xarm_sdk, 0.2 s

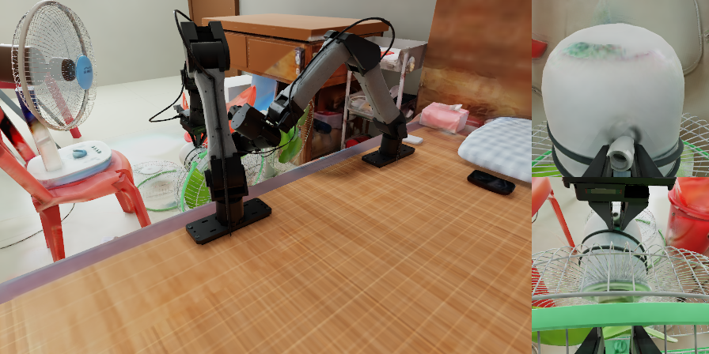R 238 156 78, 90 15 -41, 17 -98 3, 17. L 420 184 25, 21 5 -98, 18 -98 -1, 13. Camera -543 587 472, 71 -51 -50, -58 -81 0
right.set_servo_cartesian([238.5, 155.5, 78.3, 175.9, -66.0, 13.8])
right.set_gripper_position(143)
left.set_servo_cartesian([420.0, 183.6, 24.7, -179.3, -12.4, 10.3])
left.set_gripper_position(113)

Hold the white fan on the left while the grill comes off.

right.set_servo_cartesian([238.3, 156.6, 80.1, 177.3, -66.6, 12.4])
right.set_gripper_position(0)
left.set_servo_cartesian([418.2, 183.9, 22.1, -179.3, -12.4, 10.2])
left.set_gripper_position(0)
